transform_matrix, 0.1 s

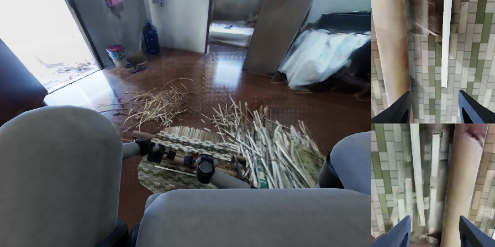R 371 -36 106, 16 -5 -99, 96 -23 17, 44. L 438 221 98, 7 -6 -100, -97 25 -8, 44. Base. Camera 67 62 776, 70 0 -71, 0 -100 -1
right matrix: 0.231 0.960 0.158 0.371 0.973 -0.225 -0.055 -0.036 -0.017 0.166 -0.986 0.106; gripper: 0.044
left matrix: -0.253 -0.965 0.068 0.438 -0.966 0.249 -0.064 0.221 0.045 -0.082 -0.996 0.098; gripper: 0.044
base: 0.000 0.000 0.000

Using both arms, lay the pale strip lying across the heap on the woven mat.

right matrix: 0.231 0.960 0.161 0.373 0.973 -0.225 -0.056 -0.036 -0.017 0.169 -0.985 0.107; gripper: 0.045
left matrix: -0.252 -0.965 0.069 0.439 -0.967 0.248 -0.062 0.222 0.043 -0.083 -0.996 0.098; gripper: 0.045
